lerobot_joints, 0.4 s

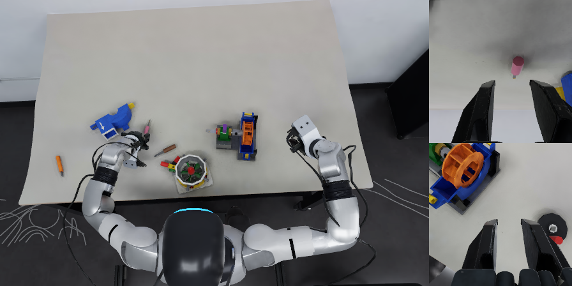R joints -60 -99 53 0 69 44 41, 311 -273 184, 54 30 -78, 55 -83 7, 21. L joints -46 57 -38 17 110 -52 -1, 386 209 43, 60 -18 -78, 25 97 -3, 31. Camera -10 -36 1051, 34 0 -94, -1 -100 -1
{"right_j1.pos": -59.6, "right_j2.pos": -99.1, "right_j3.pos": 53.2, "right_j4.pos": 0.1, "right_j5.pos": 68.6, "right_j6.pos": 44.0, "right_j7.pos": 41.1, "right_grip.pos": 26, "left_j1.pos": -45.5, "left_j2.pos": 57.1, "left_j3.pos": -37.7, "left_j4.pos": 17.3, "left_j5.pos": 110.2, "left_j6.pos": -52.4, "left_j7.pos": -1.0, "left_grip.pos": 37}

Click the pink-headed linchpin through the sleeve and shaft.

{"right_j1.pos": -57.6, "right_j2.pos": -100.6, "right_j3.pos": 53.4, "right_j4.pos": 2.4, "right_j5.pos": 75.6, "right_j6.pos": 44.4, "right_j7.pos": 37.8, "right_grip.pos": 27, "left_j1.pos": -46.9, "left_j2.pos": 56.0, "left_j3.pos": -41.4, "left_j4.pos": 21.4, "left_j5.pos": 111.9, "left_j6.pos": -47.8, "left_j7.pos": 0.4, "left_grip.pos": 39}
